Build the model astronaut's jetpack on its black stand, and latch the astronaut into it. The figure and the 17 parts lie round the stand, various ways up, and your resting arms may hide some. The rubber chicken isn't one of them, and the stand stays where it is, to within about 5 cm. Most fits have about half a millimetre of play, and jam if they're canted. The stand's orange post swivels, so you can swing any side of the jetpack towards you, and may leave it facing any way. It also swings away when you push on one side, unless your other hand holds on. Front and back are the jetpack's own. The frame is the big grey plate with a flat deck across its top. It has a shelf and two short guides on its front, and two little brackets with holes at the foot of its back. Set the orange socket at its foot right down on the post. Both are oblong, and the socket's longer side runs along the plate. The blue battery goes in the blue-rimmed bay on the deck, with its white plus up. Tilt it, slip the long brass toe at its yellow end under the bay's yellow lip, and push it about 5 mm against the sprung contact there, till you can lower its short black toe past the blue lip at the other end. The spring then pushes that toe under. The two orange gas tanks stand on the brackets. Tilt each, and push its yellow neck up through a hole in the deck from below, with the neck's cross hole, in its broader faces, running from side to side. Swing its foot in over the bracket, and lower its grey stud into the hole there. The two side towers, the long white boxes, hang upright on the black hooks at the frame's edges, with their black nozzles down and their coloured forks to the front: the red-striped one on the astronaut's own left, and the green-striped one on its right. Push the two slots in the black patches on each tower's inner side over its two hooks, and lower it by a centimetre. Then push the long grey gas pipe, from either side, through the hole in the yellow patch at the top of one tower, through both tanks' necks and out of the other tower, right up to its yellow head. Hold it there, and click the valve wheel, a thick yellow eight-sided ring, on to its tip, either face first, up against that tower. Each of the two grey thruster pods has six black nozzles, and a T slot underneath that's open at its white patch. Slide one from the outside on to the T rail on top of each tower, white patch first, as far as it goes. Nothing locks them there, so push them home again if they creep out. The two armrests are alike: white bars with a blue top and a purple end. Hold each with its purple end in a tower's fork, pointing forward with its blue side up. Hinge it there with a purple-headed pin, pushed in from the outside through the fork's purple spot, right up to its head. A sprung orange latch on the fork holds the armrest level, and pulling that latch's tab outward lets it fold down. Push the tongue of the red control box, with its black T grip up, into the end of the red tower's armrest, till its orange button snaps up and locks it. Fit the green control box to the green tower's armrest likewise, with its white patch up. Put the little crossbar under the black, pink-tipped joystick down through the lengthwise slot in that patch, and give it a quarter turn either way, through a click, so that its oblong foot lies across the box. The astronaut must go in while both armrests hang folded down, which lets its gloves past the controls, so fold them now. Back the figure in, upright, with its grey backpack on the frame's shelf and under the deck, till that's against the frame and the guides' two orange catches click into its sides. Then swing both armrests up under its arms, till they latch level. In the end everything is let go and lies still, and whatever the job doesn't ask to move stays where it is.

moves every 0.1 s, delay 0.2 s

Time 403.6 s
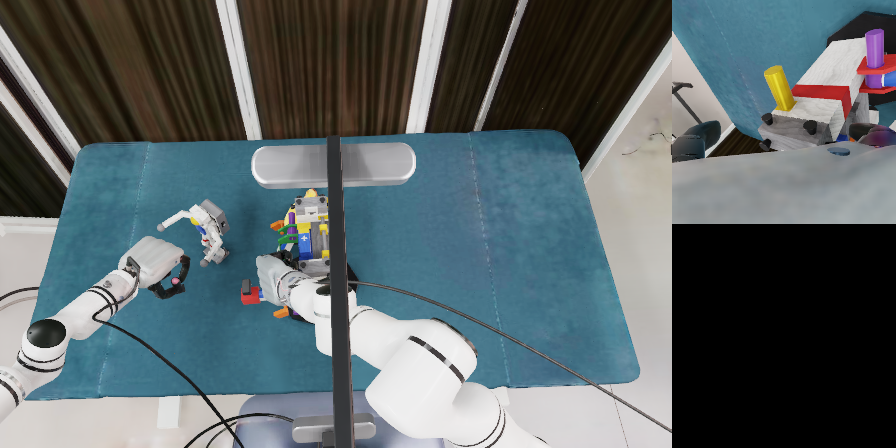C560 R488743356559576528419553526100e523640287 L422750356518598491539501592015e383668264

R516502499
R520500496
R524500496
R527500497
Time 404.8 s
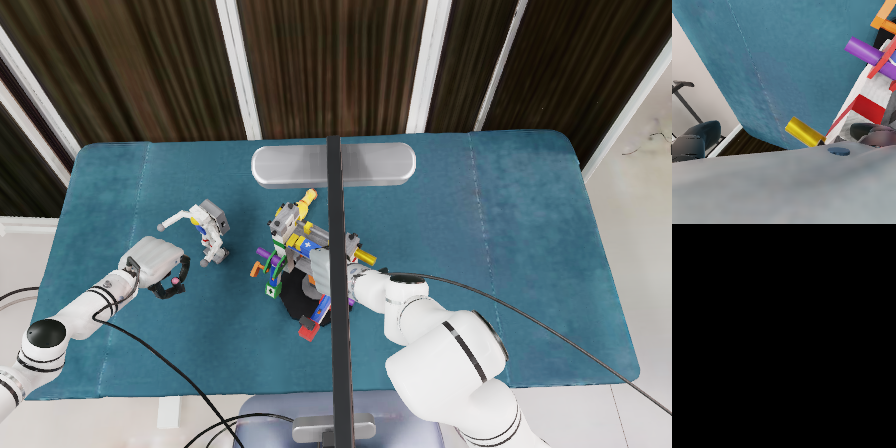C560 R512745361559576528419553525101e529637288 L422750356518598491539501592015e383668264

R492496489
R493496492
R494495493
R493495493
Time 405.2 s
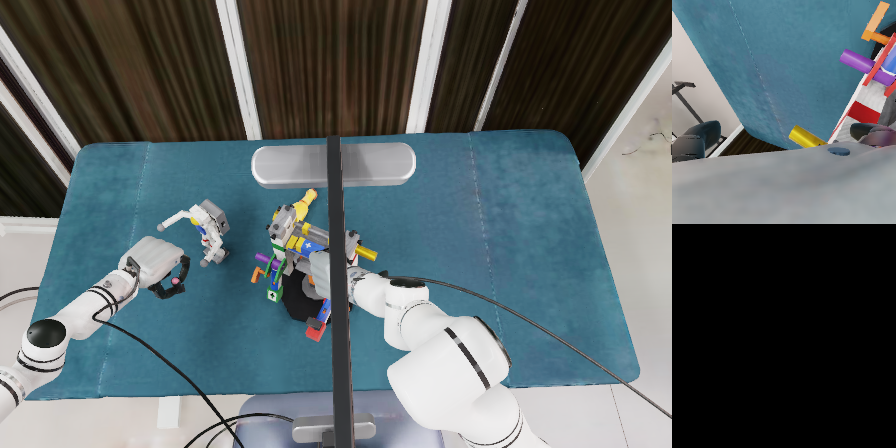C560 R511743358559576528419554526101e530636286 L422750356518598491539501592015e383668264

R494496494
R495497494
R494497494
R494497494
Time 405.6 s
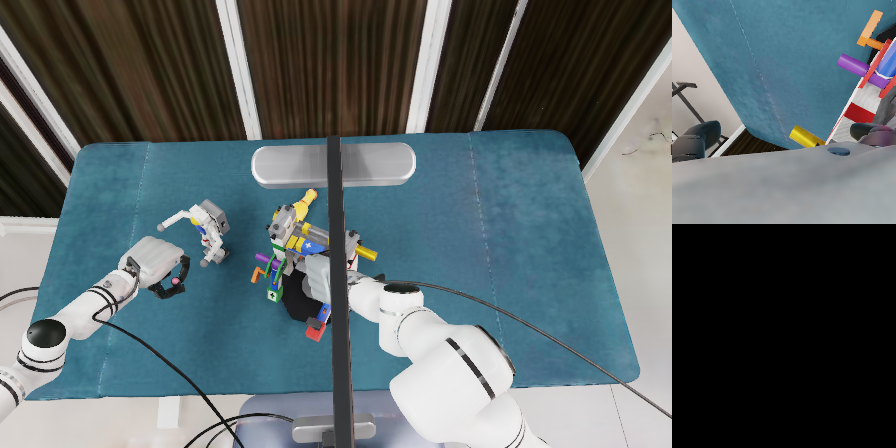C560 R509742356559575528420554526101e530635284 L422750356518598491539501592015e383668264

R496498496
R498499498
hold
hold
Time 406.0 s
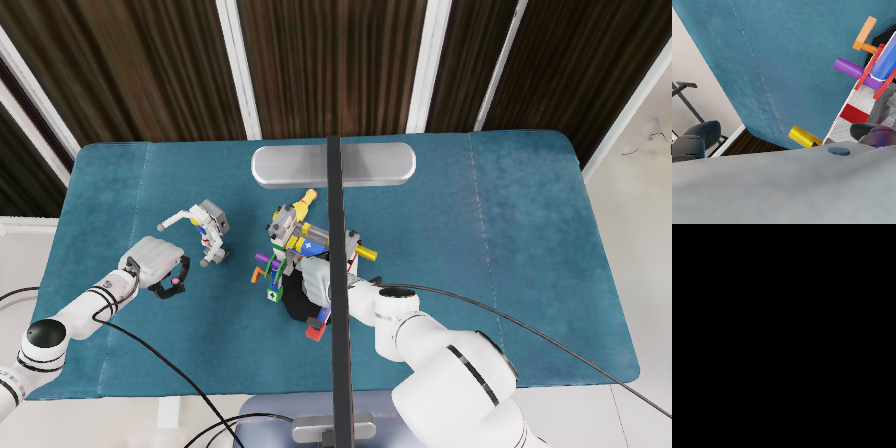C560 R508741354559575528420554526101e530634282 L422750356518598491539501592015e383668264

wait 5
R497497493497494503500 L504501500507503503491
R494493487494488506500 L509502499514507506491
R506499488491490507500 L513504497516507506491
R516497501494495505500 L508503498509503503491
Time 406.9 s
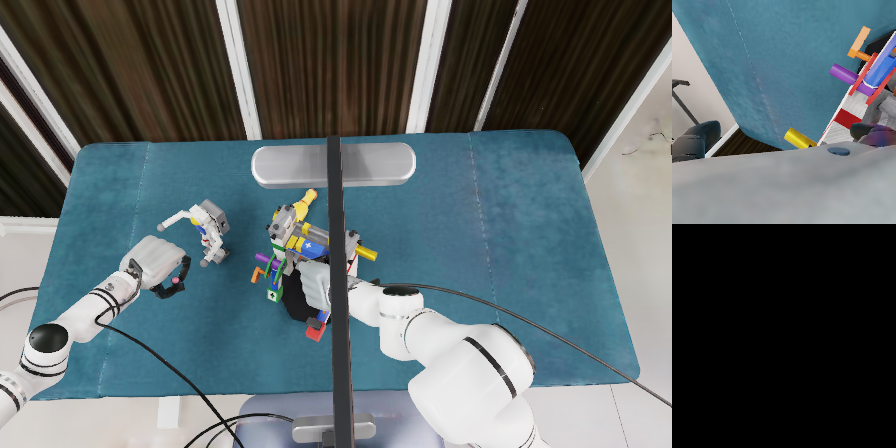C560 R506740351555578529417552519101e538633285 L423750356513599498543497590015e382671262

R530498508492495504500 L508503498509503503491
R534502508489495505500 L507503500512505506491
R544508503483498508500e598559520 L511505497512506504491
R547507503483499509500e584556507 L508504498511505504491
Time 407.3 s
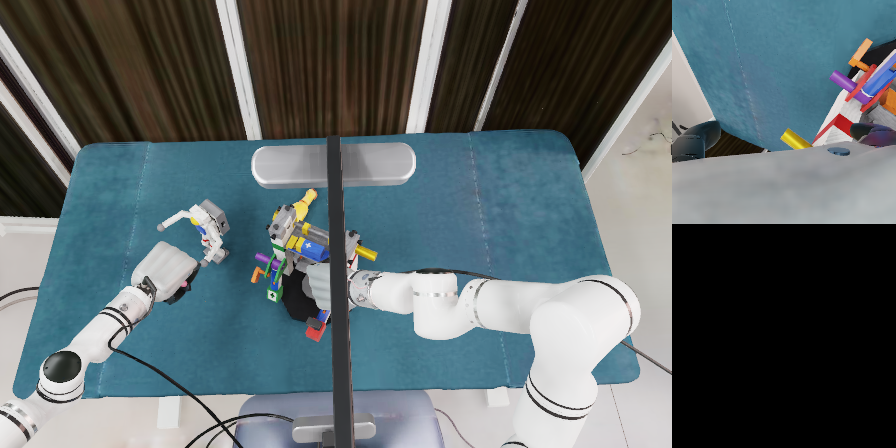C560 R510740352549582531413549506101e568638299 L426752355504599513550486585015e380684255

R548508503485502508500e564544497 L508505498510505504491
R547510504489505506500e543530491 L508505498510505505491
R539511505493507502500 L508505498509505505491
R532510506500508498500 L509505497510506505491
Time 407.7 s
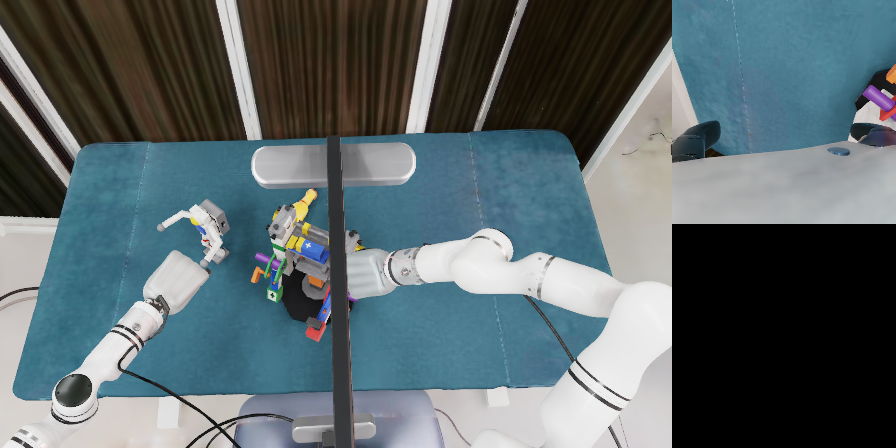C560 R526742355544588519411545497101e591652304 L429754355497596528559479578015e381699248

R533509508504511495500 L509506497511508506491
R528508507504509495500 L507507498508506504491
R525506509506508493500 L507508498508507505491
R527506508508511491500 L508510497511510507491
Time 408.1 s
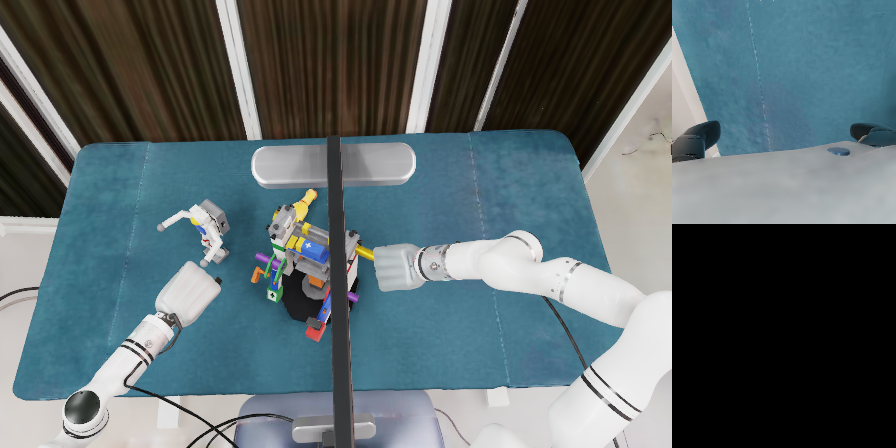C560 R539746358548587513412547508101e595653300 L433756354492590542569475568015e386712242

R528505509510510489500 L510512496510513507491
R524503510511509489500 L510512497509514506491
R522501510511507487500 L509512497508516506491
R523501509512507485500 L510512497506517505491
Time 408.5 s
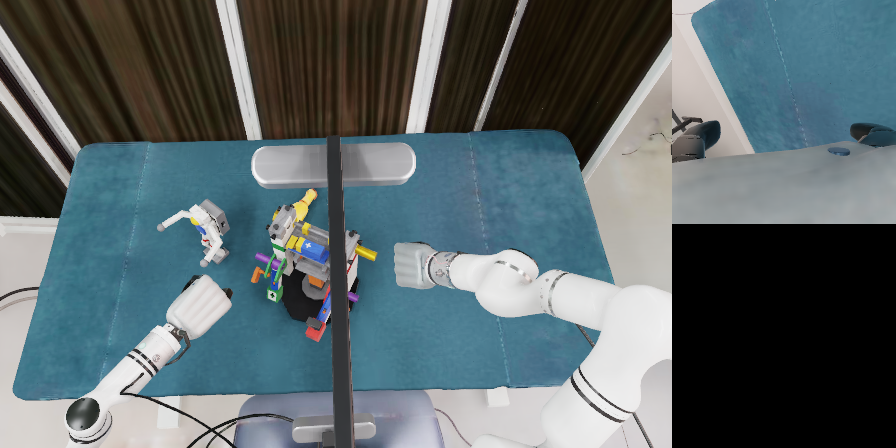C560 R550750361559580509421554529101e587645299 L437760353489582556582476552015e393725239

R519500511512505488500e517520513 L509512498505517504491
R512495517512503493500e514516509 L509512498504518504491
R502494514507499498500 L509512498504518504491
R501500502 L508511499504519504491
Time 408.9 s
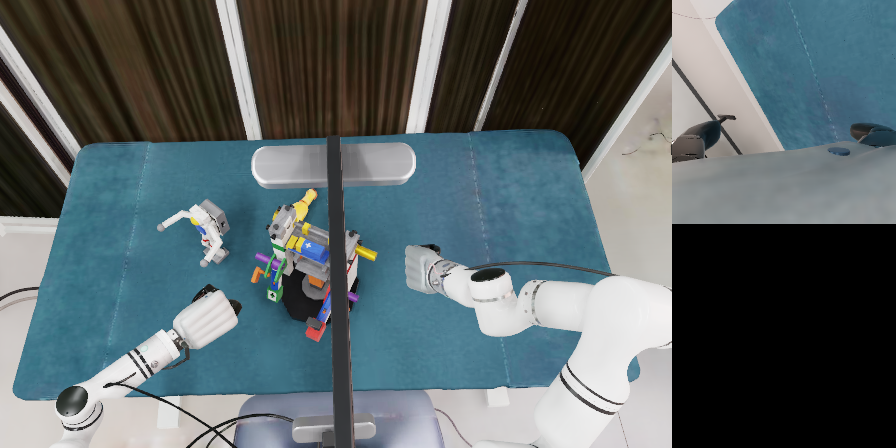C560 R557751362569571511431561540101e583645302 L440765351497576565594480528015e395729245

L507512499503519503491
L507512499503519503491
L508512499503519503491
L508513499503519502491
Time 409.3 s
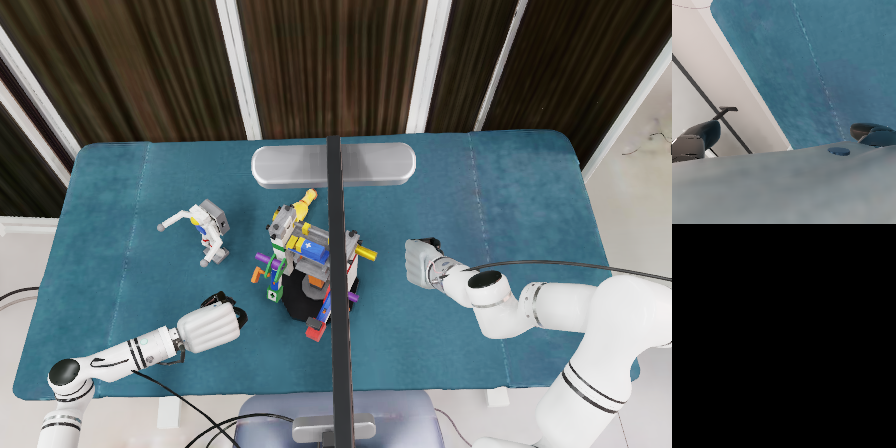C560 R557750364570571514431560541101e585646303 L444770351511572568599485500015e393729259

L509514499504519502491
L509515499504519503491
L511517500505517506491
L512518500507515509491
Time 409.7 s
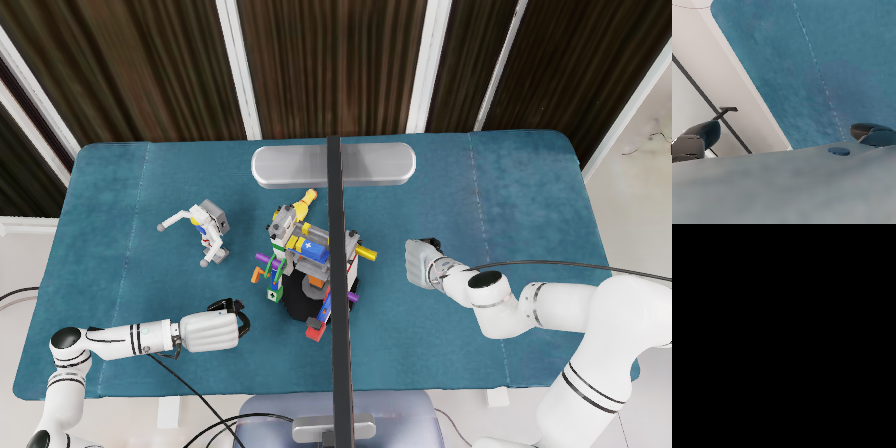C560 R557750364570571513431560541101e585646303 L446775351526568568596491473015e395727278

L512519501509513511491
L512519502510512511491
L511518504510511511491
L511517505510511511491
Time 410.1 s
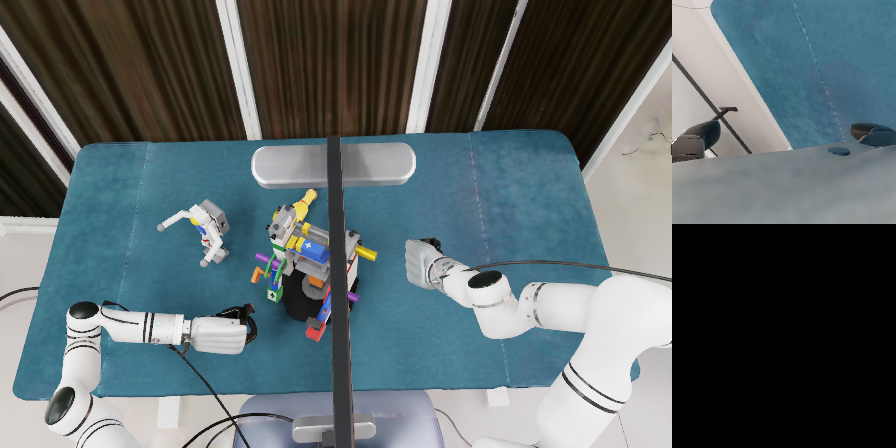C560 R557750364570571513431560541101e585646303 L451782352531564570588508453015e400724291

L511515507511511512491
L510513507510509512491
L506508504507506508491
L504505505507504508491
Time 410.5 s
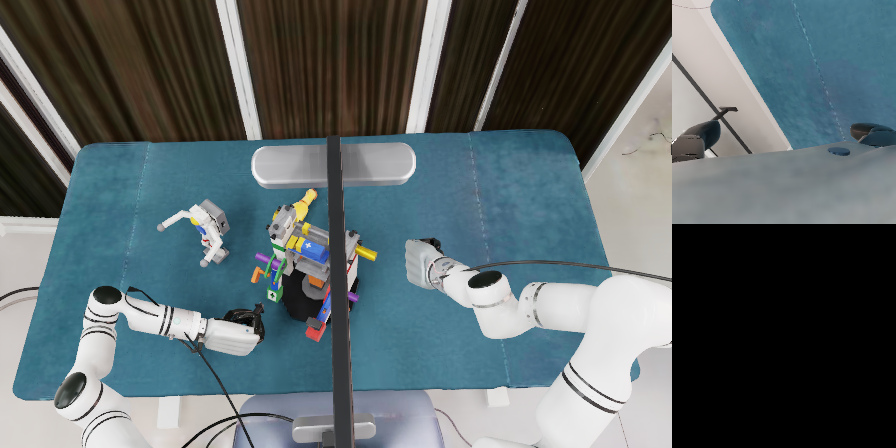C560 R557750364570571513431560541101e585646303 L455788355532559574577530444015e403723295

L504506506507503509491
L504505505507503509491
L501504502504502506491
L501503503504501506491
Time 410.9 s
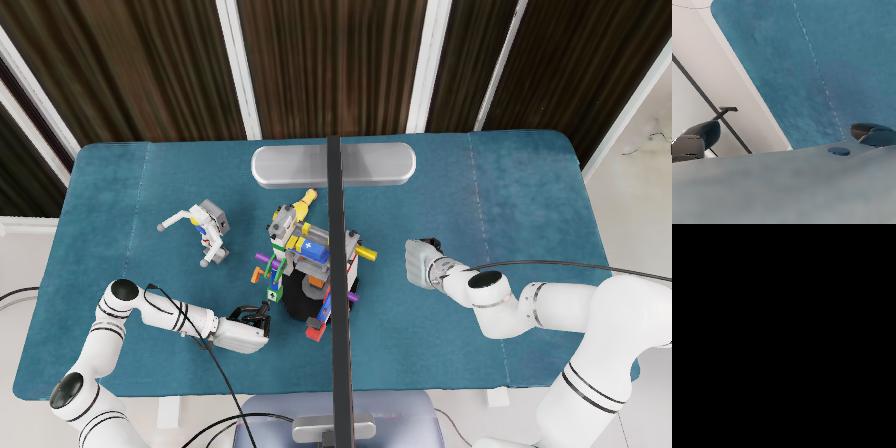C560 R557750364570571513431560541101e585646303 L457791357529555578569544443015e401722295

L500504504505501507491
L502503505506503508491
L501503505506502508491
L502501503504502505491
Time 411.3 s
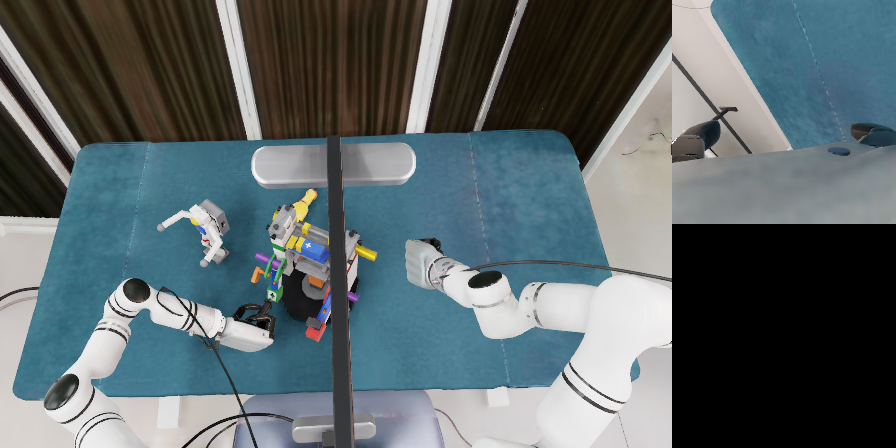C560 R557750364570571513431560541101e585646303 L458792359526553581563554444015e400721294

hold
L498502500
hold
hold
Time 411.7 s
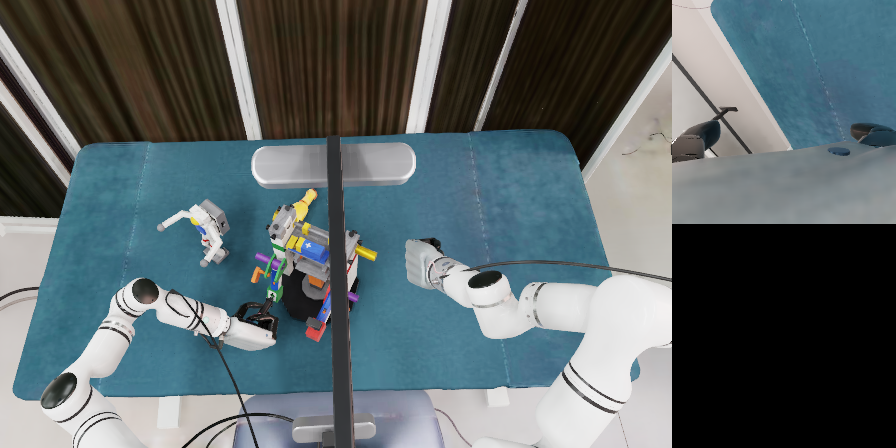C560 R557750364570571513431560541101e585646303 L459792360524551582559560445015e399720294

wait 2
L500501502499498500491
L500502504499497500491
L501502504
L502501503
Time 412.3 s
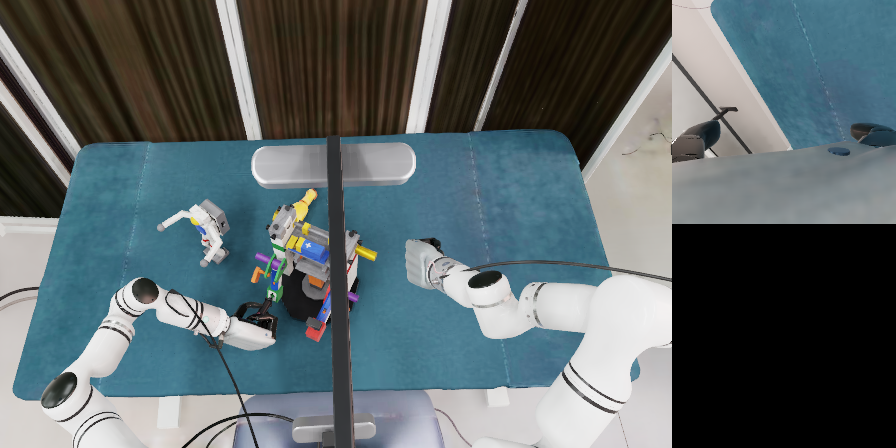C560 R557750364570571513431560541101e585646303 L458793360523552582559560446015e399720294

L501501502
L501500501
hold
hold
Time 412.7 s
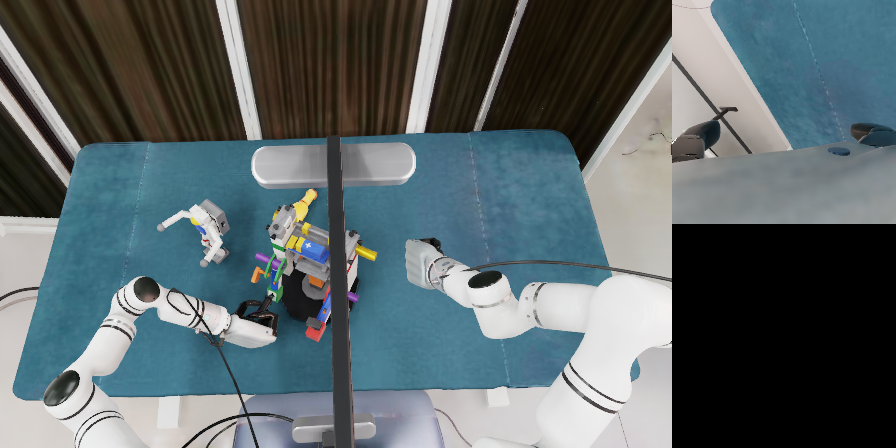C560 R557750364570571513431560541101e585646303 L458793362522552583560560447015e400720295

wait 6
L502500500
L503500500501500499491
L502500500
hold
hold
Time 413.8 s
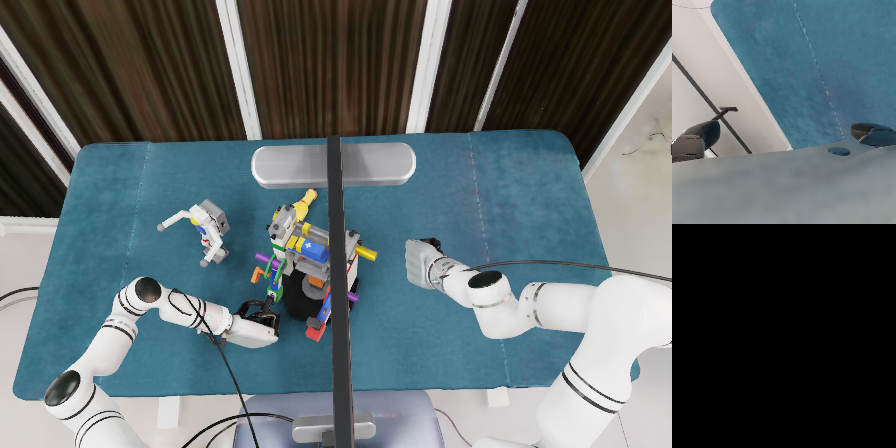C560 R557750364570571513431560541101e585646303 L459793361523552583560560447015e400720295

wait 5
L500499501
L500499502
L500499502
L501500502
L501499502
L501499502
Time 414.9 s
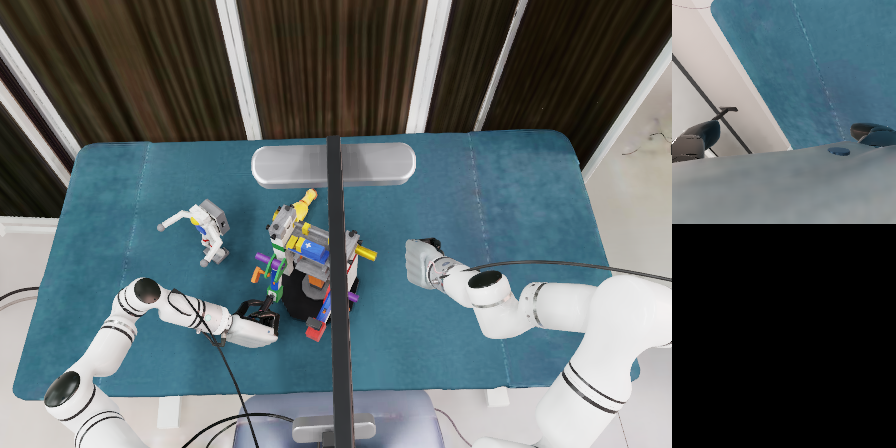C560 R557750364570571513431560541101e585646303 L459793362522551583560560447015e400720295

L501499501
L502500500
L502501500
L501501501
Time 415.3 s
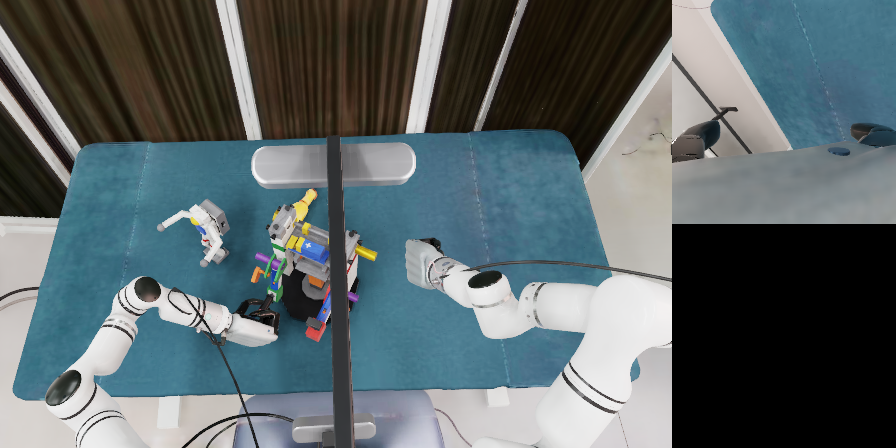C560 R557750364570571513431560541101e585646303 L459793362522551583560560447015e400720295

hold
L502500501
L502500501
hold
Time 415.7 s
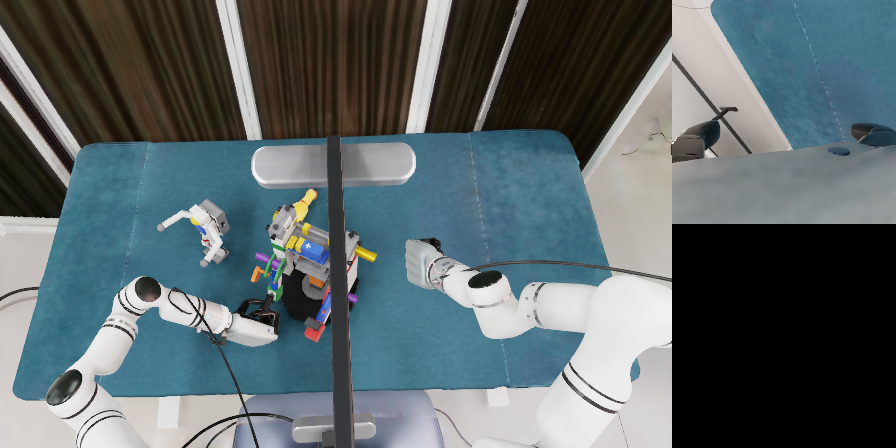C560 R557750364570571513431560541101e585646303 L459794363522551583560560447015e401721295

hold
hold
hold
hold
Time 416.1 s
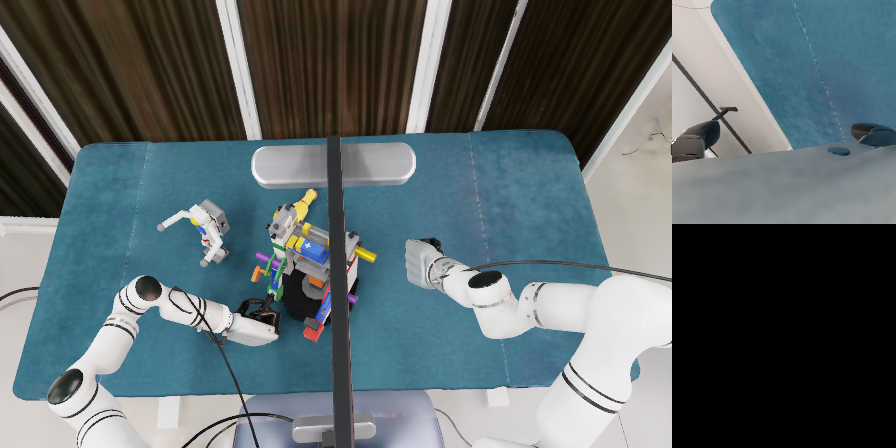C560 R557750364570571513431560541101e585646303 L459794363522551583560560447015e401721296

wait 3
L500499501
L500499502501501499491
hold
L501500501
L501501501
L500501501
L499500502
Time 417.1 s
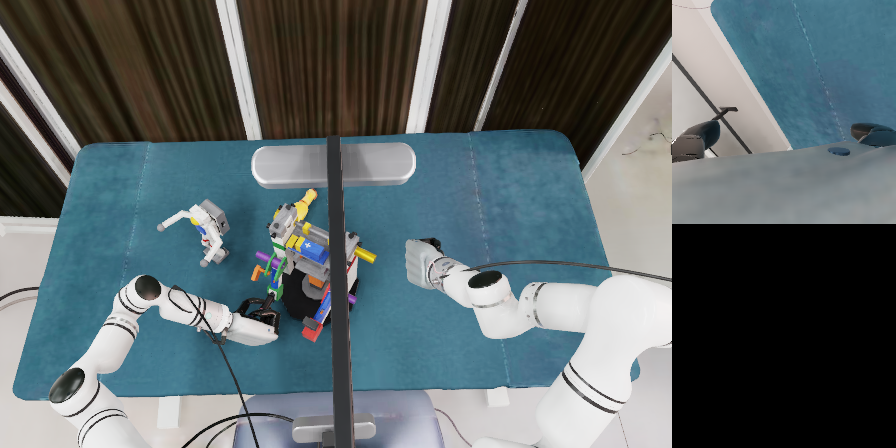C560 R557750364570571513431560541101e585646303 L459794363523551583560559447015e401721296

L499500503
L500499503
L501499502
L502499501
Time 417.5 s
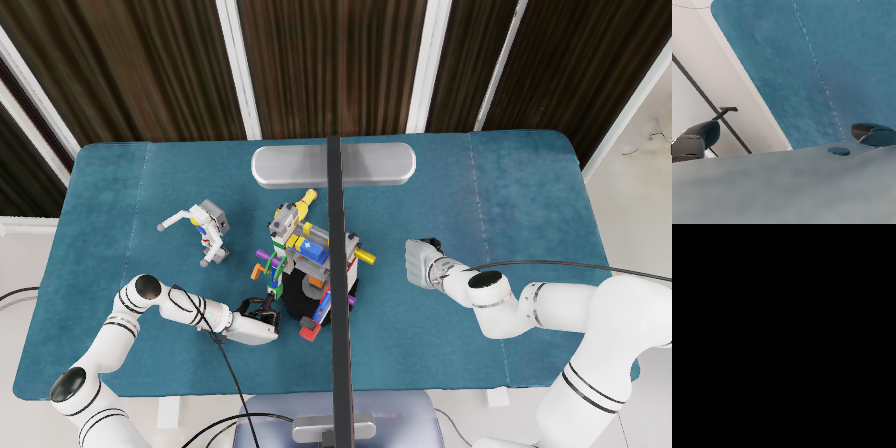C560 R557750364570571513431560541101e585646303 L459794363523551583560560447015e402721296

L501500502
hold
hold
hold
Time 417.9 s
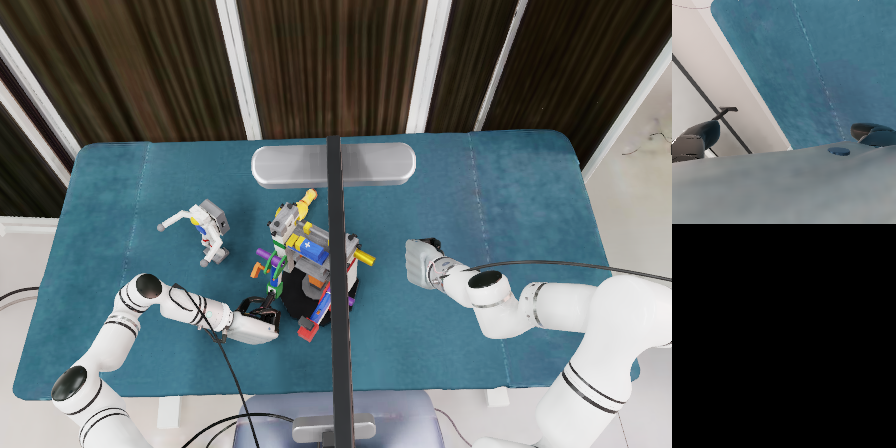C560 R557750364570571513431560541101e585646303 L459794364523551583560560447015e402721297

hold
L499499500498502501491
L497498500496504502491
L495497501495505503491
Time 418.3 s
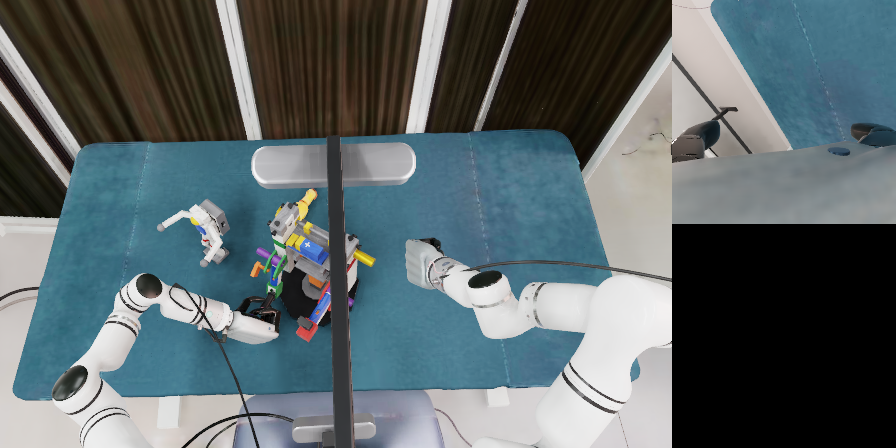C560 R557750364570571513431560541101e585646303 L460794364524551583560559446015e403720298

L492498501494505504491
L493498502492503505491
L493498502490501507491
L496499502494500505491
